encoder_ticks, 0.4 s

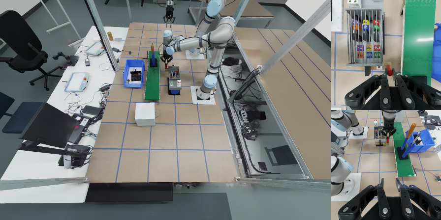R joints 56 -105 103 -73 -66 -125, 395 -345 352, 2 47 -88, 100 -3 0, 40. L joints -114 -99 -108 -65 95 242, 415 65 163, -1 10 -99, 100 5 0, 18. Camera 461 1142 1032, -4 -49 -87, -100 0 5
2688,854,3221,1218,1292,627,40,747,919,821,1305,3134,4803,18

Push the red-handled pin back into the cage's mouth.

2688,854,3221,1218,1292,627,40,740,954,836,1258,3134,4797,0
